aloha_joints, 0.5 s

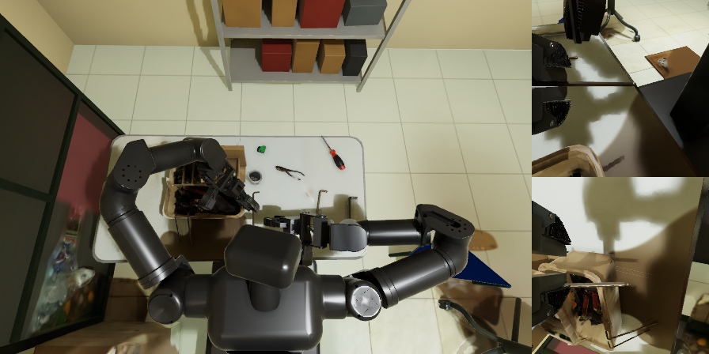R joints 83 -111 -54 -157 50 6 40, 238 -19 201, 25 60 -76, -19 80 57, 20. L joints 63 149 41 -97 -29 -56 8, 285 49 182, -43 -55 -72, 25 69 -68, 6. Camera 70 6 1223, 32 -1 -95, 1 -100 1
[1.098, 2.596, 0.723, -1.688, -0.511, -0.974, 0.148, 0.07, 1.450, -1.931, -0.949, -2.733, 0.865, 0.100, 0.695, 0.24]

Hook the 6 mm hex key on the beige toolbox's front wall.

[0.946, 2.466, 0.554, -1.920, -0.398, -0.825, -0.130, 0.00, 1.372, -1.857, -0.945, -2.633, 0.704, -0.051, 0.802, 0.30]
